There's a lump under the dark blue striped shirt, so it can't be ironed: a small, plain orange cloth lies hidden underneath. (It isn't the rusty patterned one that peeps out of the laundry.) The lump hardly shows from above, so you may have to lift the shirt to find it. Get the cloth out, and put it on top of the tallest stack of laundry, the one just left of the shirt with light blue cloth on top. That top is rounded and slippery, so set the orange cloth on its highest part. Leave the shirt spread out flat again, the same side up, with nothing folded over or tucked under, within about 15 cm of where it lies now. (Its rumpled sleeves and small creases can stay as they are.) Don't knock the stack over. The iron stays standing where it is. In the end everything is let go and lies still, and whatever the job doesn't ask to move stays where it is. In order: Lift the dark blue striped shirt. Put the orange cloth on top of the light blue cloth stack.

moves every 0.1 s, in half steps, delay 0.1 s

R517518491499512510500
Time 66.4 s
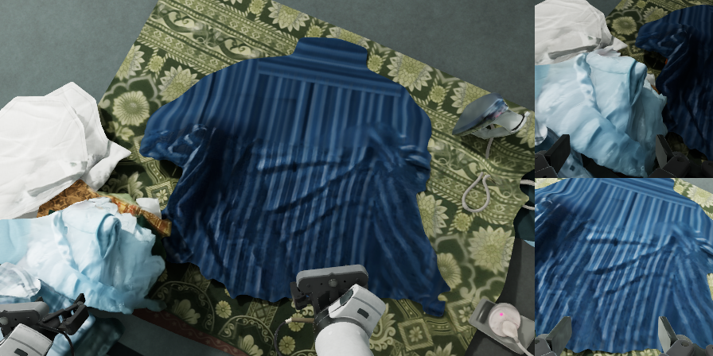C580 R523727236496588547599497513089e525678084 L382725221496587549600500509089e417682073

R533536484499524520500
R544546479498528522494
R537542481498528522494
R535540482498528522492
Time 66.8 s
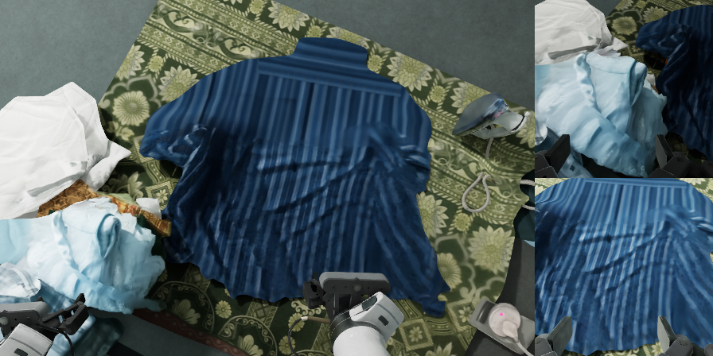C580 R529734233493588546599511495086e523680082 L382725221496587549600500509089e417682073

R537540483498528524500
R539542481498528522494
R537542481498528522500
R537542483498528522493
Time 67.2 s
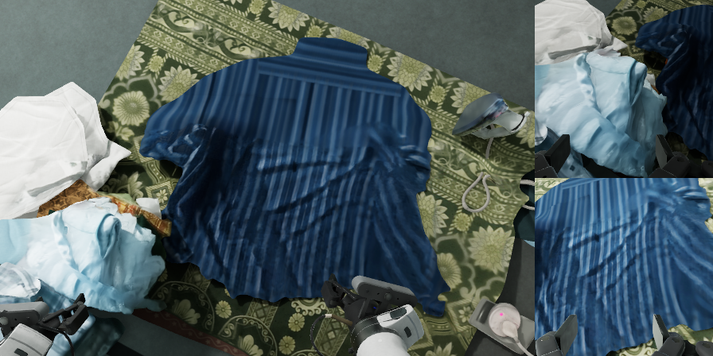C580 R537743229487588547593527474078e517681081 L382725221496587549600500509089e417682073

R537542483498526522500
R539542483498526522494
R539542483498528522500
R539542483498528522494
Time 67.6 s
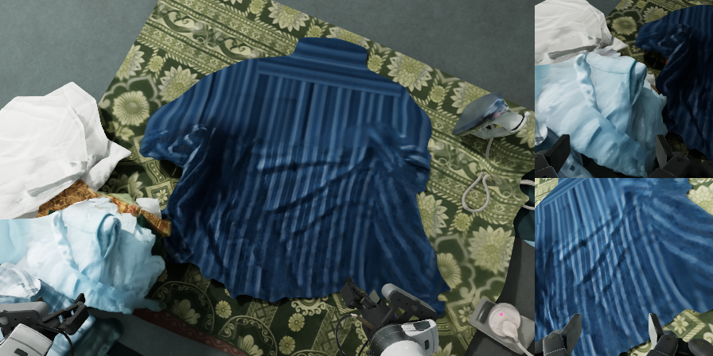C580 R546752225483586548579541455071e512680082 L382725221496587549600500509089e417682073

R539542483498528522500
R541544483498528522493
R539544483501528520500
R539542481501530520494e416426612
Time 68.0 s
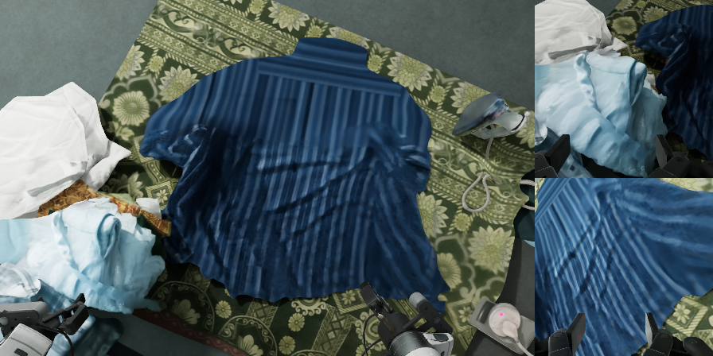C580 R554760221478584550559552439064e508673090 L382725221496587549600500509089e417682073

R539542481499530520500e445438600
R540544479496530522494
R537540485500526522500
R539540487500528522494
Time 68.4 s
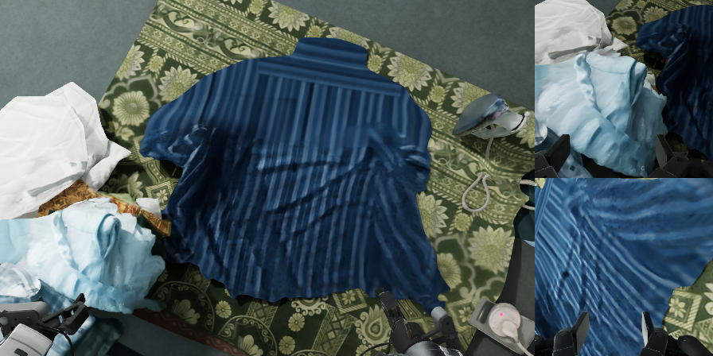C580 R562769216476581554535559427058e502662107 L382725221496587549600500509089e417682073

R541542483498528522500
R539542485499524520493
R535544486499522518500
R529552484499518516500
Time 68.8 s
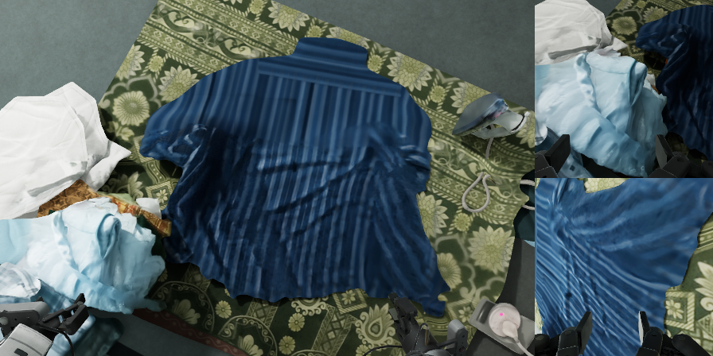C580 R571780212475577559507562422050e514656116 L382725221496587549600500509089e417682073

R525556484499514512500e560478562
R519562483500508506500e561482570
R515566485500504502500
R511568485
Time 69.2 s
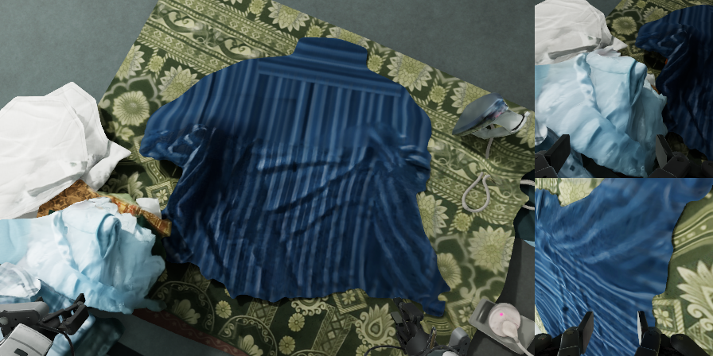C580 R575792208475576560497561421050e526652130 L382725221496587549600500509089e417682073

R511570485
R509570485
R511570485
R509540493
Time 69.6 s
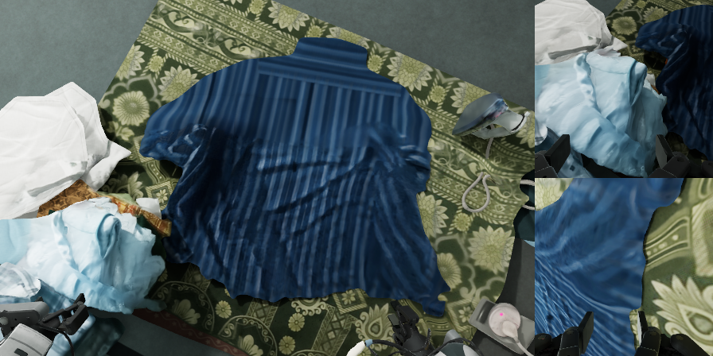C580 R576805205475576560497561421050e536652147 L382725221496587549600500509089e417682073

R504512498
R502492504
R500496498
hold
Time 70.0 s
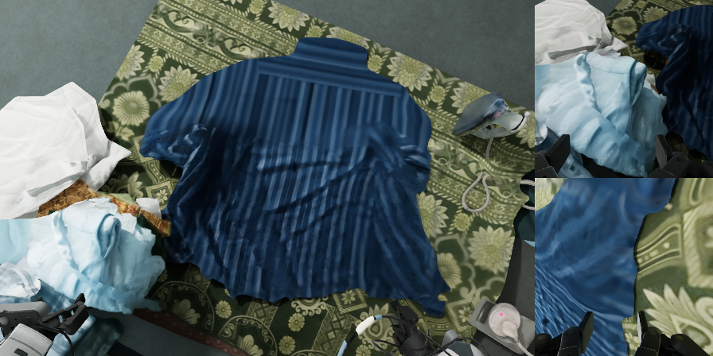C580 R577808204475576560497562421050e539654158 L382725221496587549600500509089e417682073

hold
hold
R500522506
R499540510
R499546514
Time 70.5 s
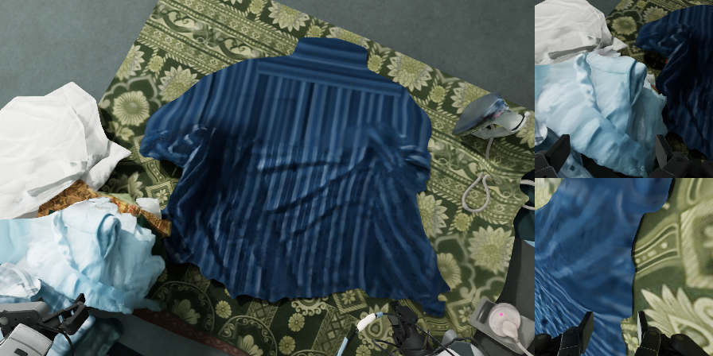C580 R577810204475576560497562421050e539654161 L382725221496587549600500509089e417682073

R503532516
R505518514
R502514506
R501514508500500500478
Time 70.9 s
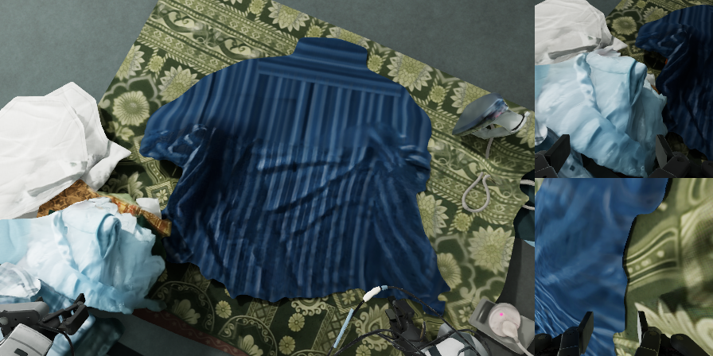C580 R577817207475576560497561421050e543660175 L382725221496587549600500509089e417682073

R503512512500500500478
R501510510500500500481
R499510508500502500470
R501506512502502500479
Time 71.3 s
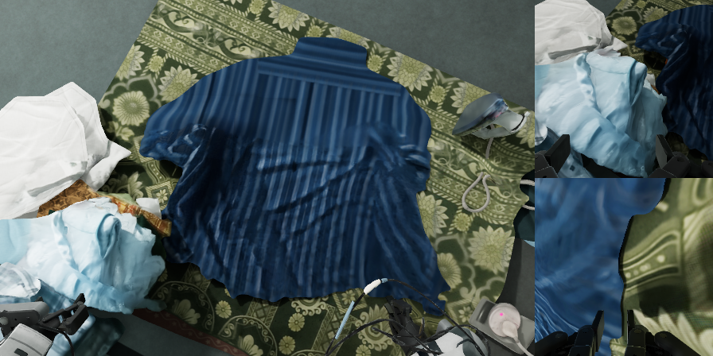C580 R577819208474576559497561421027e543661179 L382725221496587549600500509089e417682073

R501506510502500500481
R501506510500500500485
R501504508500500500491
R500502506500500500492
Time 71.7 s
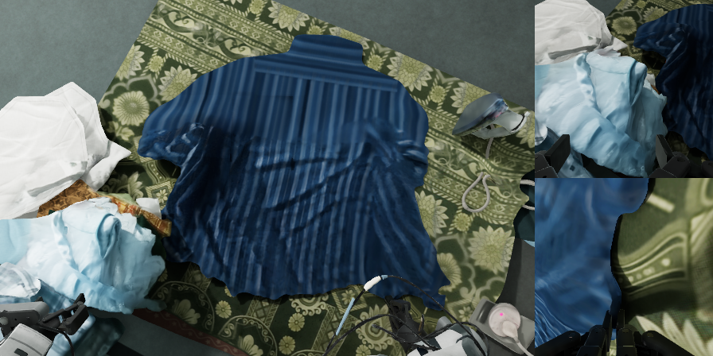C580 R577820210474576559497561421009e544662181 L382725221496587549600500509089e417682073

R500500502502500500492
hold
hold
hold
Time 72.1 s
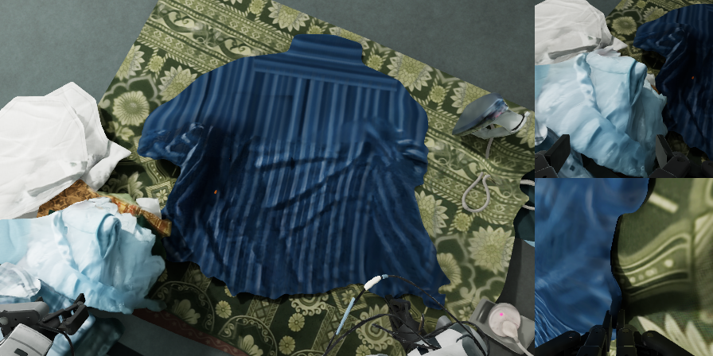C580 R577820210474576560497561421009e544663181 L382725221496587549600500509089e417682073

hold
hold
R502478504492500501492
R502454506484500501492
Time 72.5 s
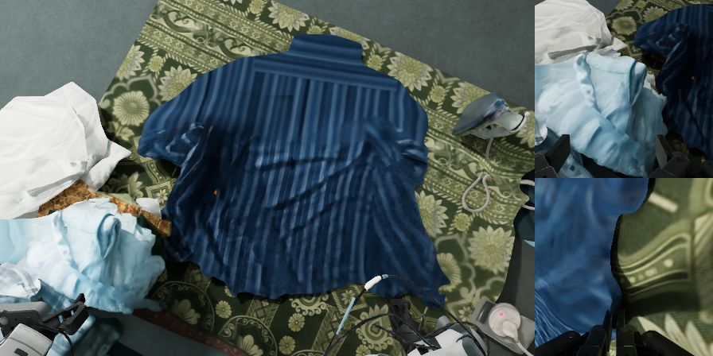C580 R577820210474576559497561421009e543662179 L382725221496587549600500509089e417682073

R503434510478500500492
R500434506480502503492
R500466498488502503492
R500490498
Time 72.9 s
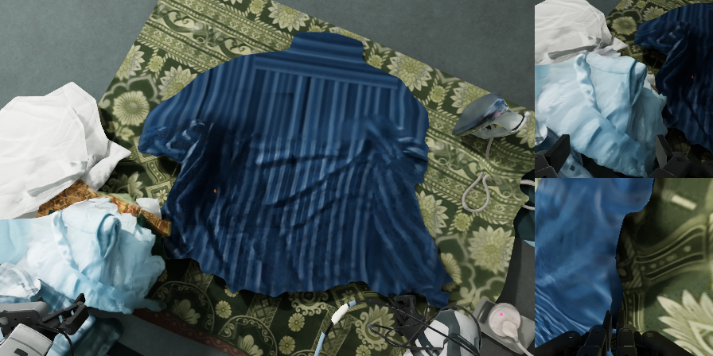C580 R577808213473583549496549413009e536654163 L382725221496587549600500509089e417682073

R500506494
hold
R502498502
hold
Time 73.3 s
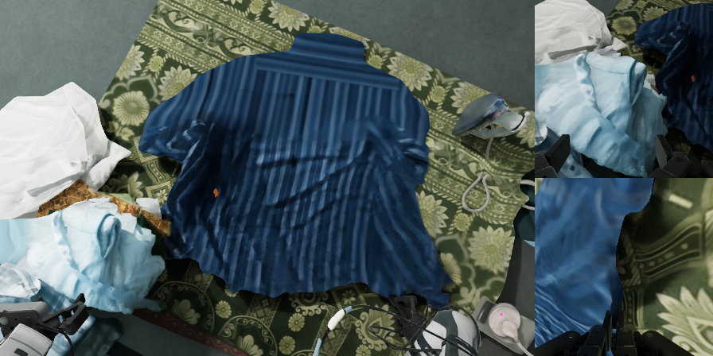C580 R577809212473583548495549413009e536653160 L382725221496587549600500509089e417682073

hold
R504454506490500501492
R503408512478498502492
R505376520474498502492e454488322
R501376514470500504492e445498374
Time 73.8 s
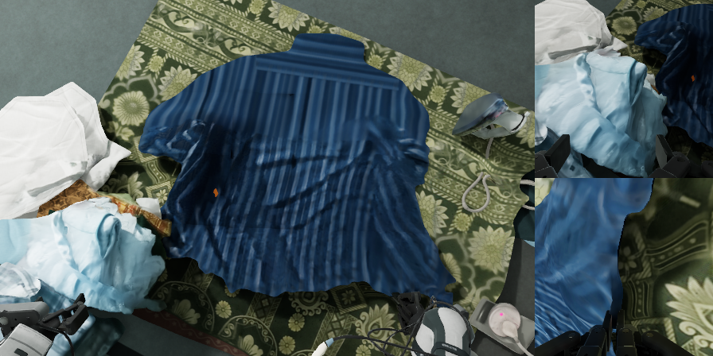C580 R578799214472586543495543410009e533652147 L382725221496587549600500509089e417682073

R505380520464500504492e447500432
R506376532464500502492e458500469
R501388538468498504492
R497406540472498504492
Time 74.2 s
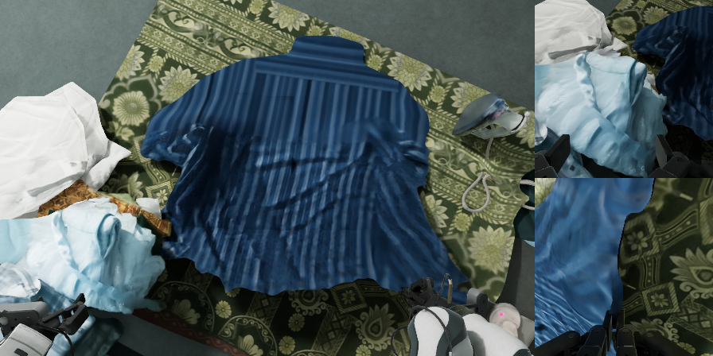C580 R578775221469592524494523403009e525651132 L382725221496587549600500509089e417682073

R501410546474500504492
R501406550474500504492
R501404548474498506492
R501404548472498504492
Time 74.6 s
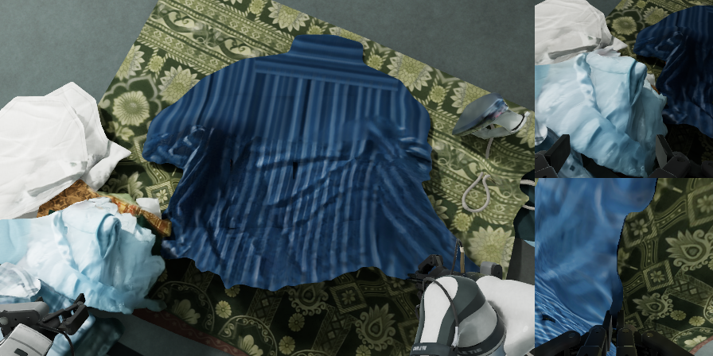C580 R577755231466594506495505400009e525651139 L382725221496587549600500509089e417682073

R502444528484500503492
R502486506
R503512488
R500502496
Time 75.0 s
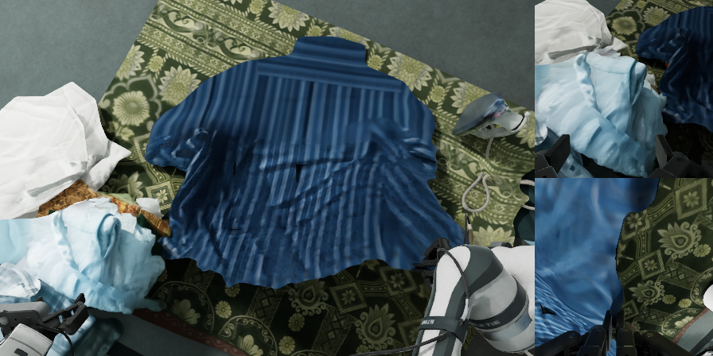C580 R577746235465593497495495400009e528651147 L382725221496587549600500509089e417682073

R500496504
hold
hold
hold
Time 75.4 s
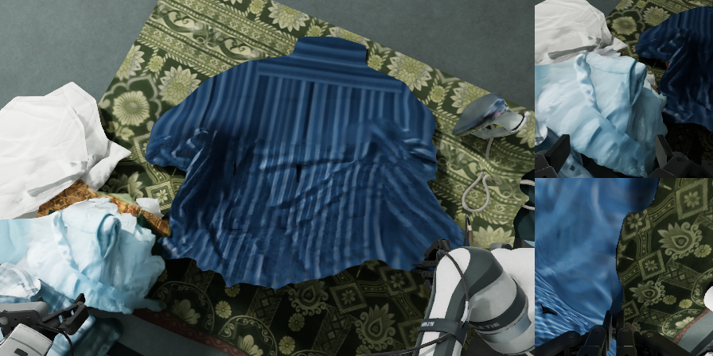C580 R577745235465594497495495400009e528651148 L382725221496587549600500509089e417682073

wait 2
R504476532494500500492
R508450565490500501492
R510436587486500503492
R512440581488500503492
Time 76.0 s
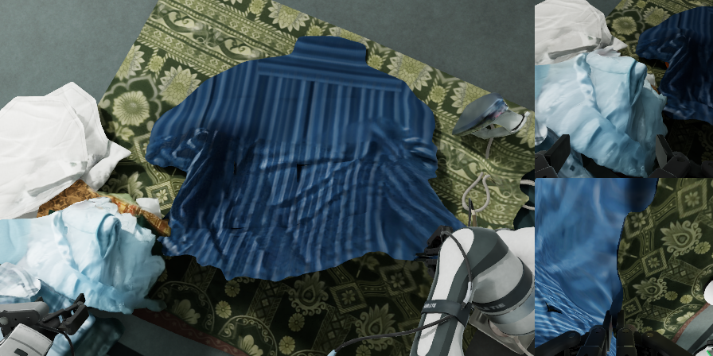C580 R578738246464593492495489401009e530652158 L382725221496587549600500509089e417682073

R513440575488500503492
R511436577488500503492
R511438577488498503492
R513440577488498503492
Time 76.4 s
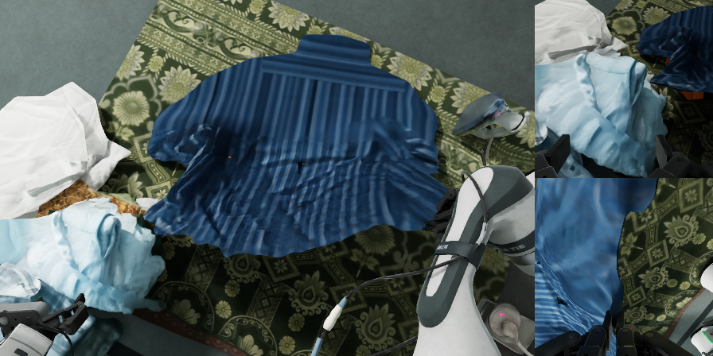C580 R580726263463591484495481402009e536660178 L382725221496587549600500509089e417682073

R513438571488500503492
R511458545492500501492
R509468537494500502492
R506470528
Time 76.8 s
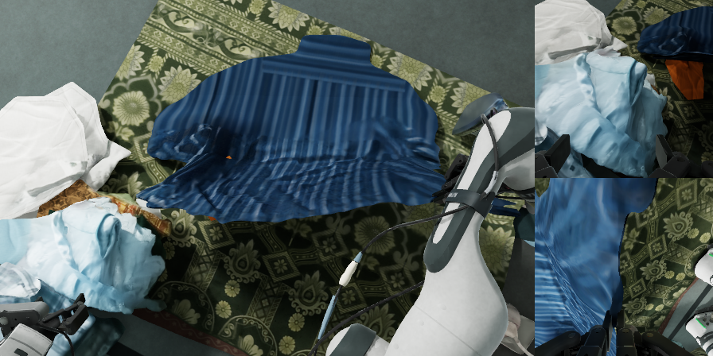C580 R581718273461590478496475403009e543671194 L382725221496587549600500509089e417682073

R505478520
R504496504
hold
R500496498e500502500
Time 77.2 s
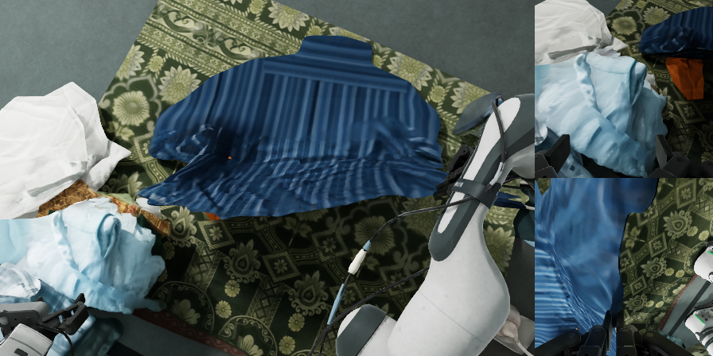C580 R582715276461589477496474404009e548679200 L382725221496587549600500509089e417682073

Re502504504
hold
hold
hold
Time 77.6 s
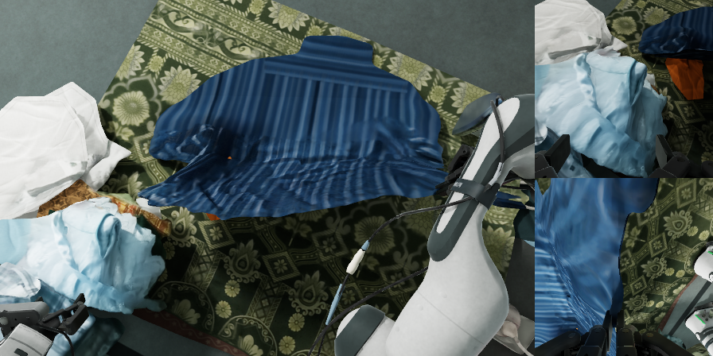C580 R582715276461589477496474404009e548678199 L382725221496587549600500509089e417682073

hold
hold
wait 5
R498494528508500499492 L541514511498502506500
R498490554518500499492 L583528520495502512500
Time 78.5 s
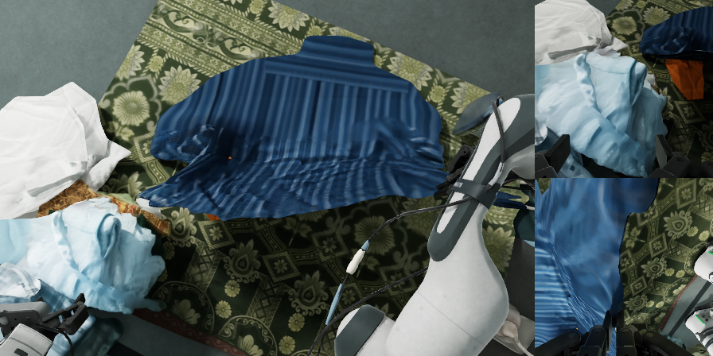C580 R582715277461590478496475403009e548678199 L383725221496587549600500508089e417682073

R497488568524500500492 L608536528493500514500
R499490566524500500492 L598534527493500514500
R499488566524500500492 L596530527493502514500
R497488566522500500492 L600530527495502514500
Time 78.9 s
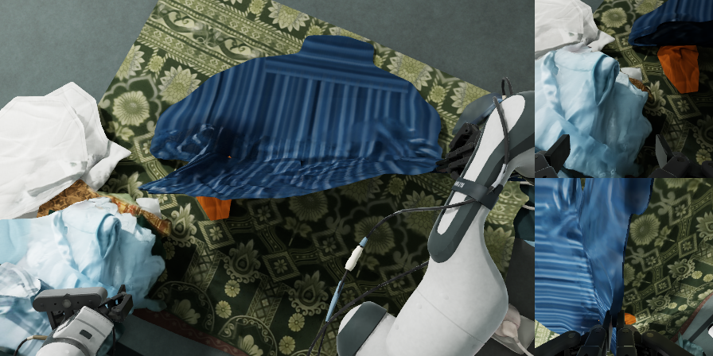C580 R581711292462592496496494400009e549680201 L406733226486589544599512506089e418678077

R499490566522502500492 L598534529495502512500
R499490566522502500492 L594538531493502512500
R499492538514500499492 L586544536493502514500
R499500512 L577548539493502516500
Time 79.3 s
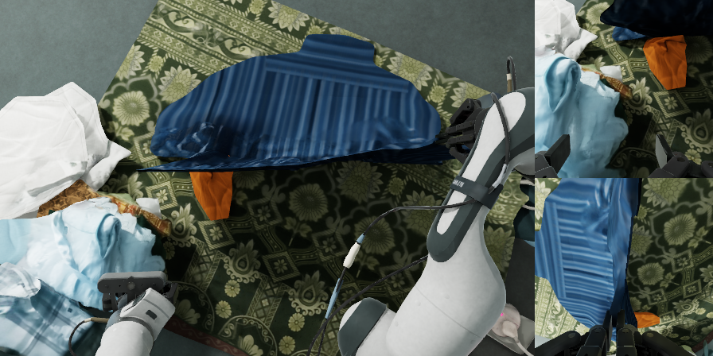C580 R581709304463592509496508400009e550682202 L426741232479589540598522503089e421670087

L565560545493500518491
L561568550493502516491
L554572556495502516487
L550576556495502516494
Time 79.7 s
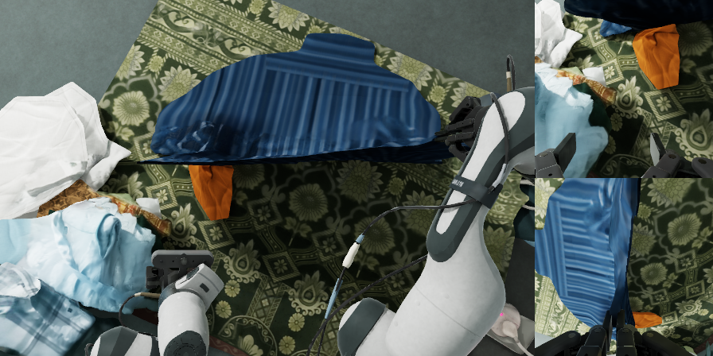C580 R581709304462592509496508400009e550682202 L437753240470588536595532500079e427663104

L550576556493502518489
L554576558493502518494
L545568551493502516489
L532544536495500510494
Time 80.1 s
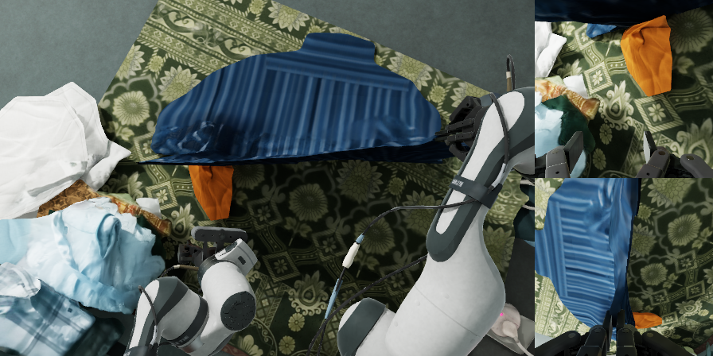C580 R581710304463592509496508400009e550682202 L448771252460586532590544495067e432658130

L526532530497500508494
L526534526497502510500e560526528
L538560535495502514493e612556528
L545576547493502516493
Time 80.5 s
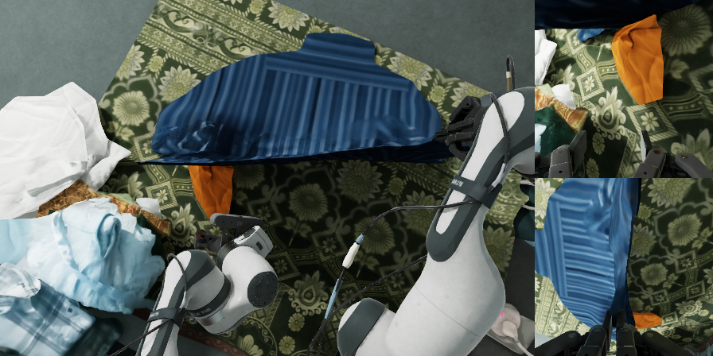C580 R581710304463592509496508400009e550682202 L453777257455584530587549493060e437661143

L547580551493502516491
L541566549493502512500
L525558540493500510500
L519562537495500508500
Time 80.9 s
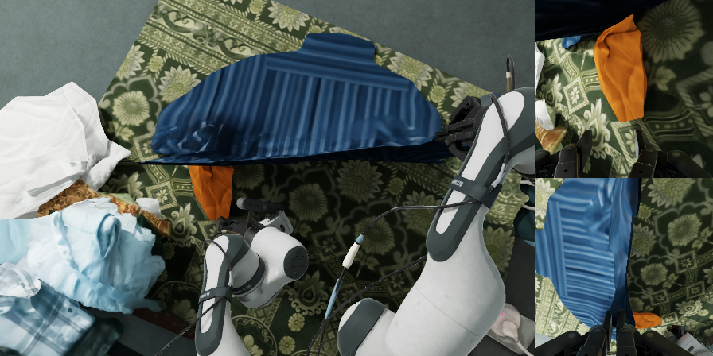C580 R581710304463592509496508400009e550682202 L461795267446580527581558489050e460679152

L514562535496502506500
L510560535496502506500
L504532522e523538518
L503508508e512518501
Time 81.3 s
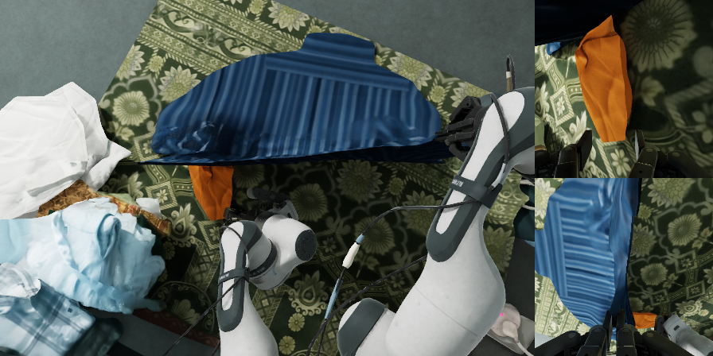C580 R581710304463592509496508400009e550682202 L462805273443578526578561487050e467688158

L504494494
L500496496
hold
hold
